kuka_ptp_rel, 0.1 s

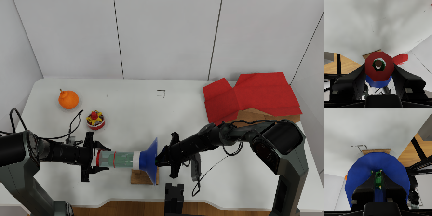R joints 37 106 -49 79 33 62, 226 26 90, -1 70 -72, -100 3 4, 13. L joints 20 94 -24 -69 49 -4, 232 214 90, 26 -67 -70, 93 -2 37, 56. Camera -235 9 980, 62 1 -79, 2 -100 0

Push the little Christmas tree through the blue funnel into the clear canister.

R: PTP_REL {A1 0.46, A2 0.30, A3 -0.55, A4 -0.06, A5 -0.24, A6 0.47}
R: GRIP(0.0)
L: GRIP(14.9)
